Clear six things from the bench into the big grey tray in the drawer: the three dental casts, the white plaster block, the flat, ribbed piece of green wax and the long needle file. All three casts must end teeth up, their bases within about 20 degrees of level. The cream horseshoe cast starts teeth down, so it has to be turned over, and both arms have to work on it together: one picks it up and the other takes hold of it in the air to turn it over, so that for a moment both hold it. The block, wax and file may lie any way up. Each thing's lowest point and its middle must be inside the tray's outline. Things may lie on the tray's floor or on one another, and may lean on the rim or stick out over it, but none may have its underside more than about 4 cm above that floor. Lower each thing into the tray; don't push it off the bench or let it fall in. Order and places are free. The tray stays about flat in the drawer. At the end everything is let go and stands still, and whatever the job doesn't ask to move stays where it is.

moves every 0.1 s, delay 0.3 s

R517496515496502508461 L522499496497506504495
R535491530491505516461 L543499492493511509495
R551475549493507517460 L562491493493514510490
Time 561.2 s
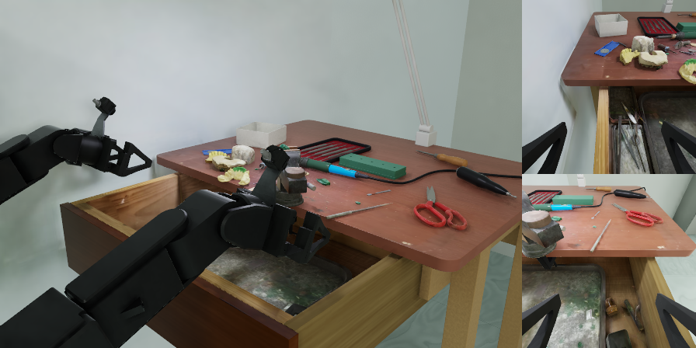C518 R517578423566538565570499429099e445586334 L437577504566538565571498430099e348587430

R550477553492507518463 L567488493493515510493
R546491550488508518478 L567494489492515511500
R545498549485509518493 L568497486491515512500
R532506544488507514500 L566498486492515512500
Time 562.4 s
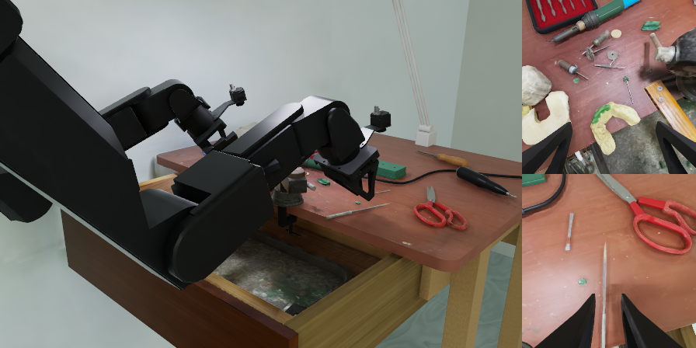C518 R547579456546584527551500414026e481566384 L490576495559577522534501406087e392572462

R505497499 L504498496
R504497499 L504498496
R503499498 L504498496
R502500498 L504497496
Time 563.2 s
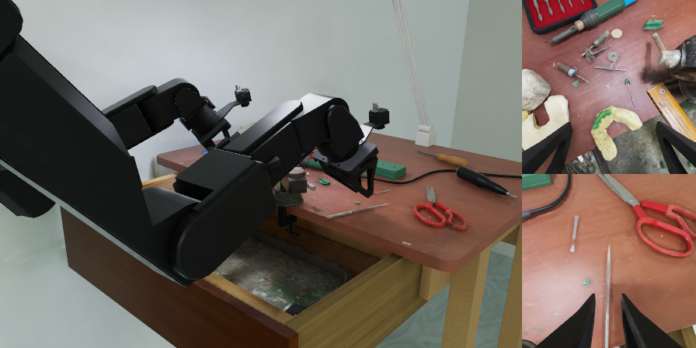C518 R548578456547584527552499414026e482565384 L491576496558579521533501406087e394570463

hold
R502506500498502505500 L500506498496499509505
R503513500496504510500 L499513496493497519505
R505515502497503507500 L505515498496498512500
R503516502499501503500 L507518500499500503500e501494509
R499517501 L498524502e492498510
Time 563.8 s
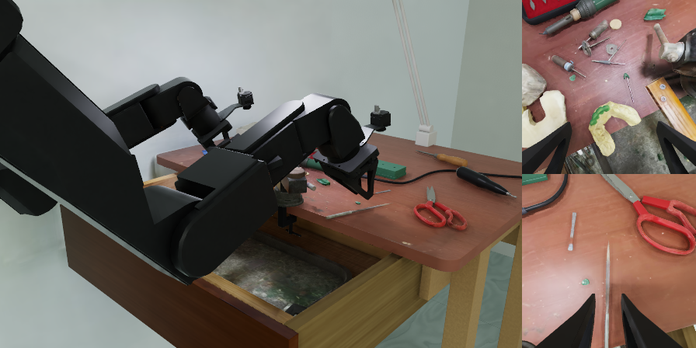C518 R548579456544587525550499414026e483564384 L490578495550585518534500406090e396569464

R499515501 L493523507501499504500
R498510501 L491514512501498502500
R497506500 L491509510
R497503501 L491507509
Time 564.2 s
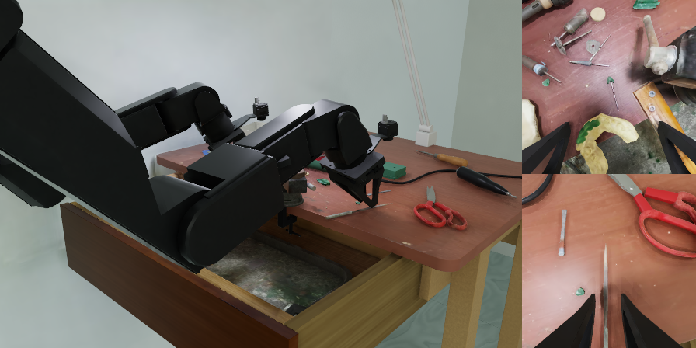C518 R550583457541588522549499413026e484562386 L495582491546588514533498406092e400566465

R497503501 L491506509
R497503501 L491506509
R497503501 L491506509
R496503502 L493506506
R497502501 L497503503
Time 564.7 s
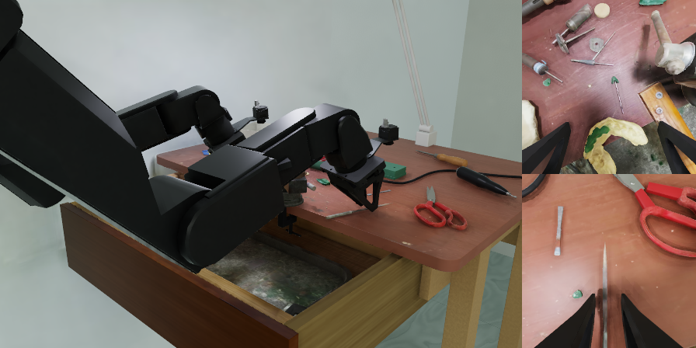C518 R550585457541589522549499413026e484562386 L494583492546588515533499406092e399566466

R497502501 L499502500
R498502501 L499502500
R498501501 L499502500
R498500502 L499502500
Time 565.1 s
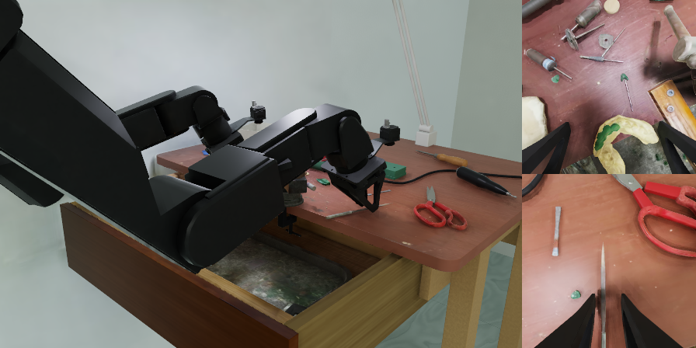C518 R550585456541589522548499412026e484562386 L493584494545588516534500406092e398566467

R498500502 L499502500
R498500502
R498500502 L499502500
R498500501
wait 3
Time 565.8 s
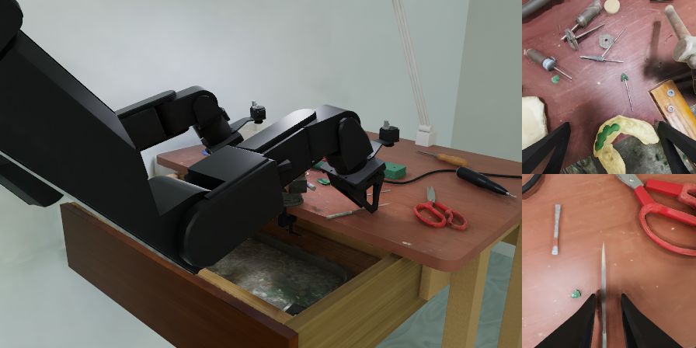C518 R550585457540589522548500412026e484562386 L493584494545588516534500406092e398566467

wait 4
R500501500 L497501499
R500502500 L493503498
R500503500500500500474 L495501498500500500460
R500502500500500500474 L498498499501500500460
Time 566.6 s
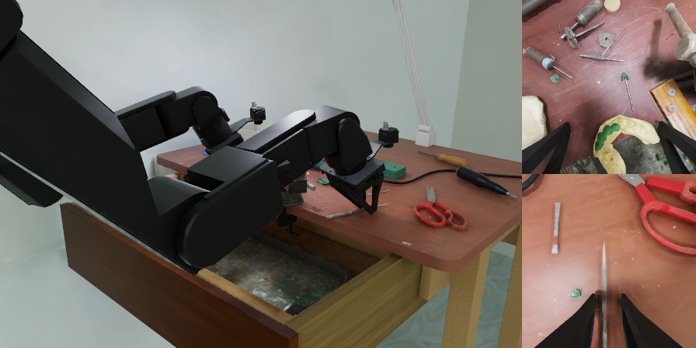C518 R550586457540589522548500413026e484563386 L493584494545588516534500406092e398566467

R500502499500500500488 L501497498500500500460
R501502498 L501497498500500499460
R501502498 L501497498500500499460
R500502498 L501498498500500499460e499498503
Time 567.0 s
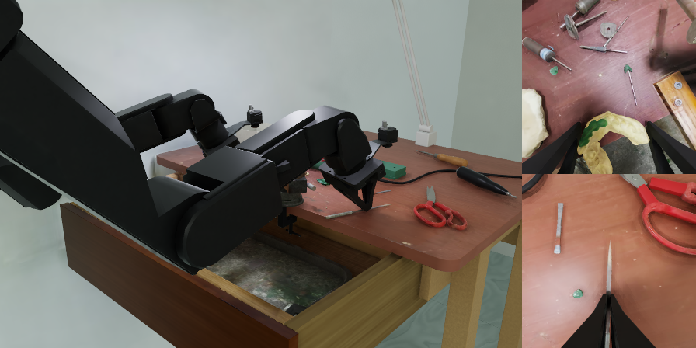C518 R550586457541589522549500413003e483563386 L491586494544588516535500406068e397567467

R500488498 L501487498e500495507
R501475497 L500476500
R501465492504490495498 L492474491505504492490
R502459486509480490498 L484477482509507484490
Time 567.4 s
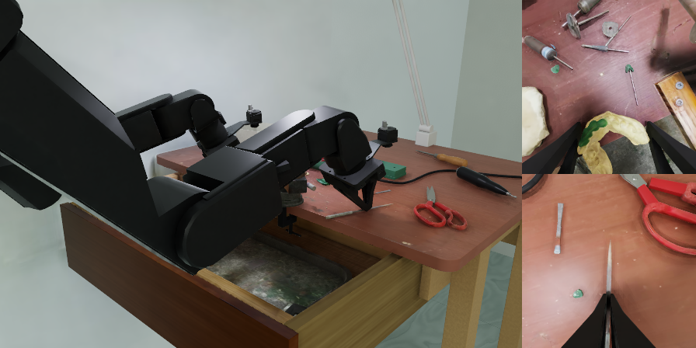C518 R549586457540589522549500413003e483563386 L490586494543589516536499407068e396567467

R494471468510475488498 L470510474506508490490
R485489458507473488498 L465543470502508500490e452521490
R469504459505472488498 L473555478499507507490e467510497
R460510465503472489498e497514429 L480554486499507511490
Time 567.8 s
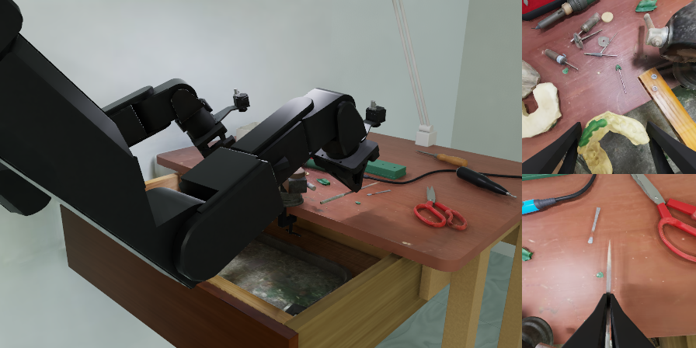C518 R544576457535585538568505427003e483566379 L486579490554582520530503405068e389570466

R456515471500471490498e502504434 L490555494497506510490
R456521474496468489498 L492560499496505510490
R458527488496468491498 L490554503496503509490
R462533497494468491498 L492543504497501506490
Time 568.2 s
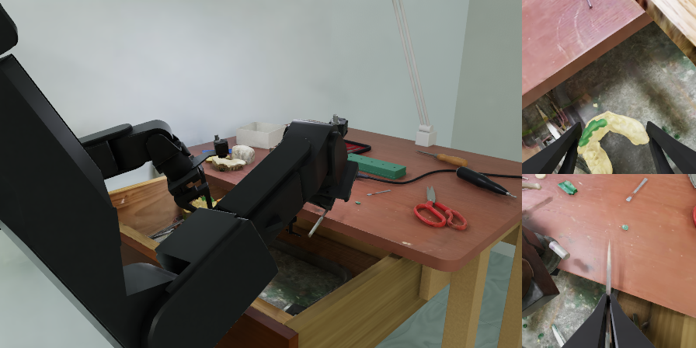C518 R528581444522578559592502462003e481574354 L476600481549586514519505402068e376575464

R474543511491470492498 L497528504
R487552521489473492498 L499521502
R504552527490480493498 L500511500
R510549528491486495498 L501504499
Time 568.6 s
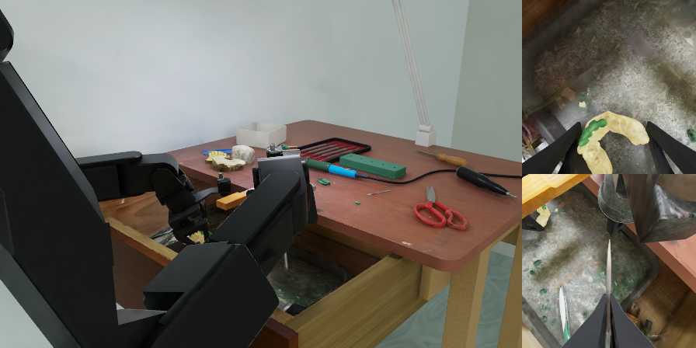C518 R509592442503578563599489510003e483573341 L474618482542590508514502401067e376575464

R509542520492492498498 L502500499
R503533515495495500498 L502500499
R505524506497498499498 L502499499
R505519501 L502500499
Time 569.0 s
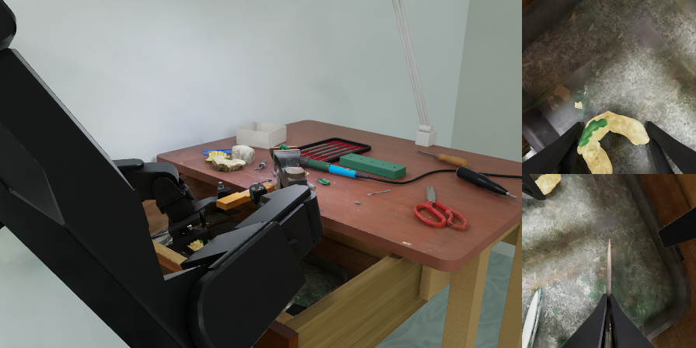C518 R508611451494584554591482537003e492567351 L473622482541591508515502401067e376575464

R503508502 L502500499
R502501504 L502499499
R502497505 L502499499
R502497504 L502499500
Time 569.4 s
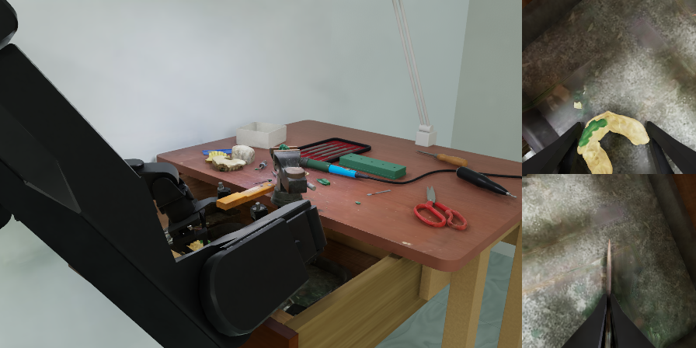C518 R509621453492585551590484540003e493565357 L473622482541591507515502401067e376575464

R502497504 L502498500
R502497504 L502498501
R502497503 L501499500
R501499502
hold
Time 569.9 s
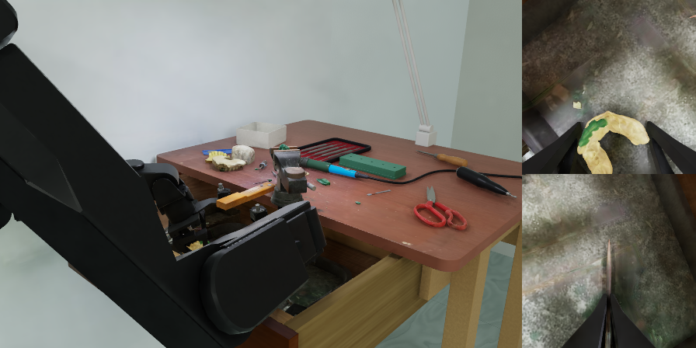C518 R509621453492586551590484541003e493565357 L473622482541591507515502401067e376575464

hold
hold
hold
R501499500500500500518 L500500500500500500518
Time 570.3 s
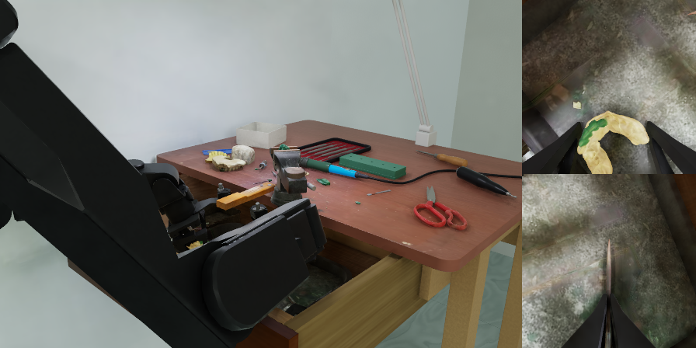C518 R509621454492586551590484541003e493565358 L473622482541591507515502401067e376575464

R500500500500500500518 L500500500500500500518
R500500500500500500514 L500500500500500500516
hold
hold
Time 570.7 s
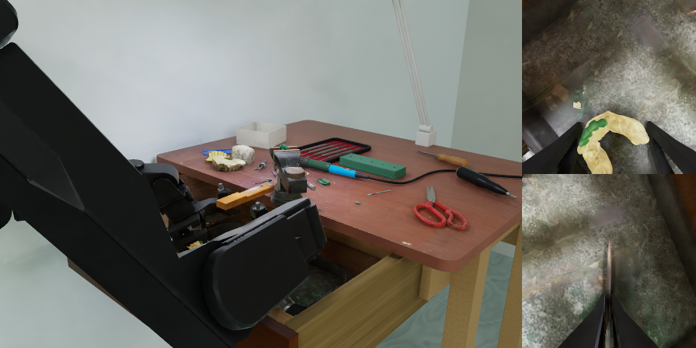C518 R509621454492586551590483541012e493565358 L473622482541591507515502401074e376575464

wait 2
R499490496 L499488499
R498480493 L497477497
R500461489505501501500 L503455502503493496500
R504453480506502500500 L506442507506485493500
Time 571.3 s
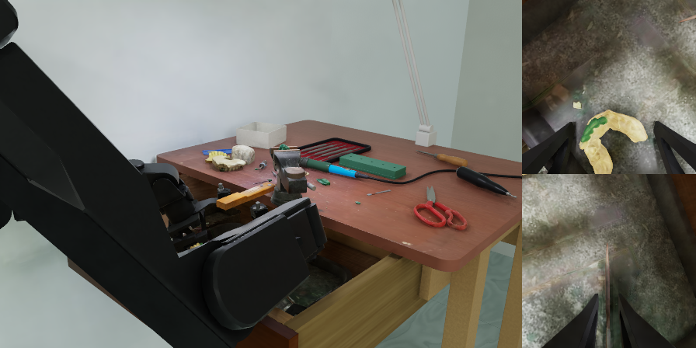C518 R509621453493586550590484541020e493565357 L473622482540591507515502401084e376575464

R514447471505504499522 L506435516508478488490
R519441471505505500522 L507435517508475485490
R524436480506505501531 L506441526507473486486
R527436487505506502521 L508445534505472487493
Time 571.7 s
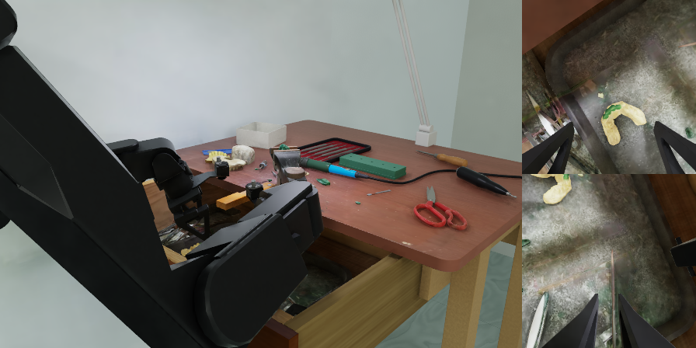C518 R507607450490585552591486540025e493566353 L473606486540589521531508405082e377575463

R535438494503507503520 L518454544502472491500
R539434500503507504511 L530456553500473494500
R544441509502509504506e534460509 L536470556496475498500
R547452514501510505500e534456513 L536484554493476500500
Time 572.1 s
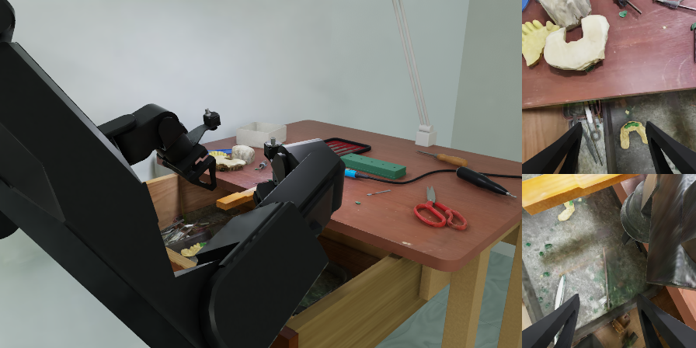C518 R513586444488582556594491533062e497562347 L474585499539580546568509427066e385575459

R543475525499511505500 L529495544493481503500
R539492539500513505500 L524500532492487503500e539452519
R521511543500510505500 L516504520494491502500e525463515
R507522541500507504500e499491533 L509502516497494504500
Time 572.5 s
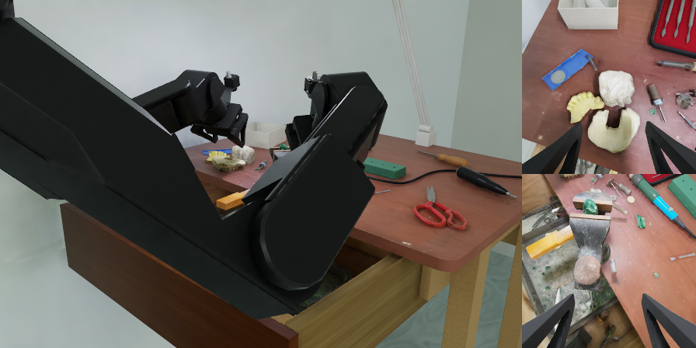C518 R527562452489578562597496522069e507549354 L486572520525579556590503456066e407561465

R504516519499504503500e500494514 L506502506498497502500
R505509500498502501500 L506500498
R505499497 L503499497
R503498497 L503498499
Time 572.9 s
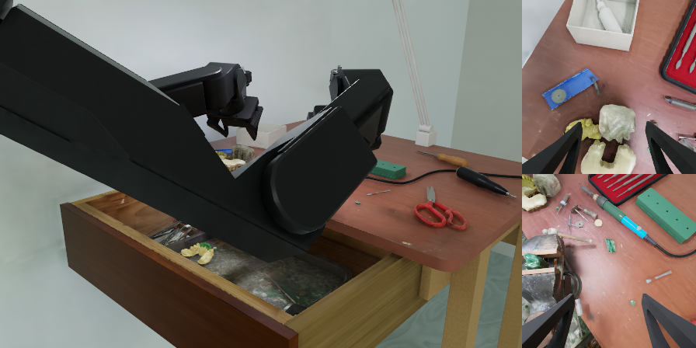C518 R535565468493577564600501509069e509543367 L491572530516583554595503468066e417548471

R504498497 L503498499
R503498497 L503498499
R504499497 L503497499
R502499498 L502497500
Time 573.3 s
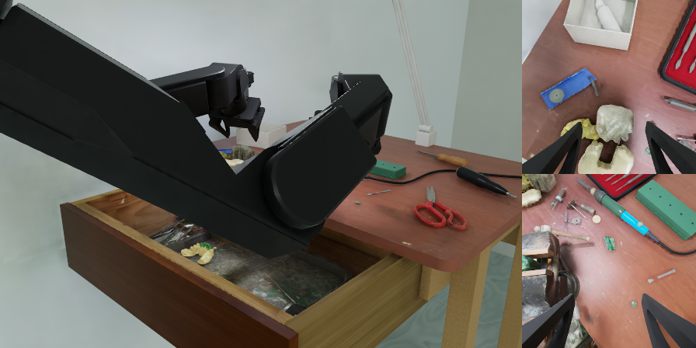C518 R535566468493577563600502509069e509543368 L491573530515583554595503468066e418546471

R502500498 L501498500
R501500498
R501500498
R501500498
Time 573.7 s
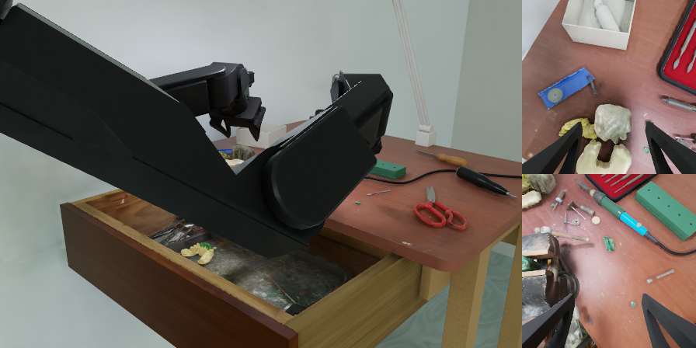C518 R536566468493577563600502508069e509543368 L492572529516583553595503468066e419546471

R501500498
R501500498
R501500498
R501501499
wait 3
R503512523503501501494 L502511503498506500500
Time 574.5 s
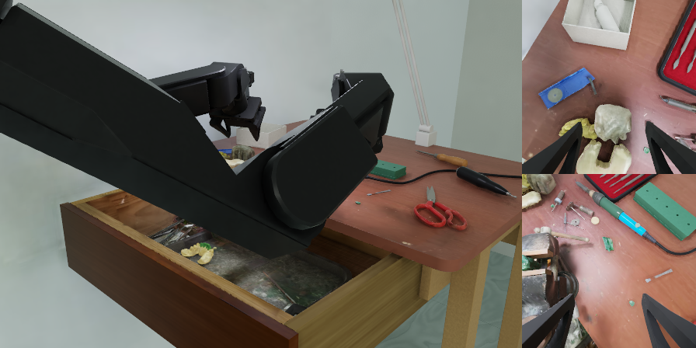C518 R536565468494577564600501508069e509542368 L492572529516583553595503468066e419546471

R507523547507502501494 L503522506497512499500
R500531552505502504500 L495526511498506501500
R487529550504499504500 L487529514499498503500
R489524533502499502500 L486529511499497504500
R494520521500501502500 L489525507499499503500
R495510512 L489523505498499503500e494500506
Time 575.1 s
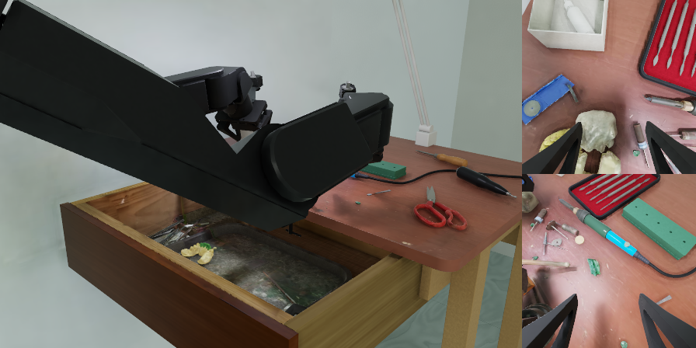C518 R540572482496569572600500505063e509539377 L497576529525583549590498457066e418546471

R492503509 L487522503497498504500e494500506
R491498509 L484523504499499507500
R491497509 L484522504498498506500
R491497510 L483522504498498505500
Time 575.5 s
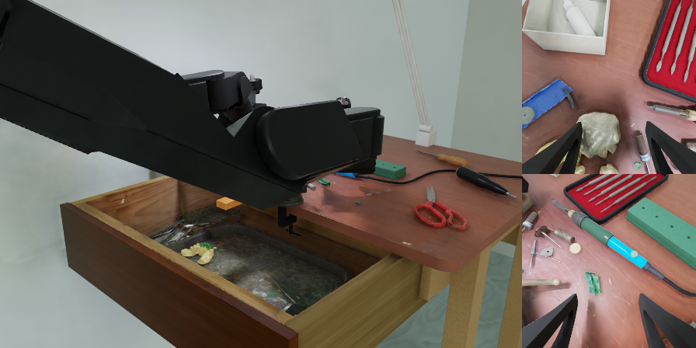C518 R539578487496567574600502503063e507536384 L498577531527582550590496457066e418545472

R491497510 L484522504498498505500
R492497508 L484522504498498505500
R496499504 L485521503498498504500
L485521503498498504500
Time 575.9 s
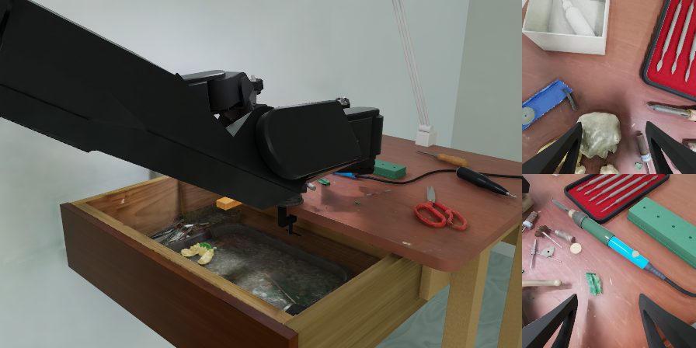C518 R539578488496568574600502504063e507536384 L498577531527582550590497457066e418544472

L485521503498498504500
L485521503498498504500
L485521503498498504500
L485521503498498504500
L485521503498499504500
L485521503498499504500
L485521503498498504500
L486521502498498504500
L486521502498498504500
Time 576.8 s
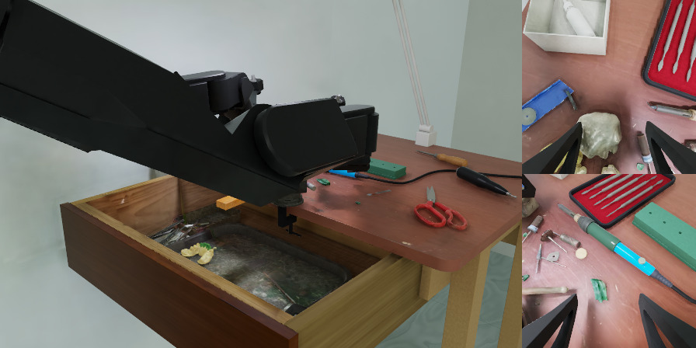C518 R537578489495568574600502505063e506536386 L498577531526582550590498457066e418544473

L500500500500500500500
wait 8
R501504505502503499500 L494494500499498502506
R502508509504506499500 L488488500498496503506
R496514508503503500500 L490485503499496503500
R493520504 L494482507501497502500
R495522500 L501482506
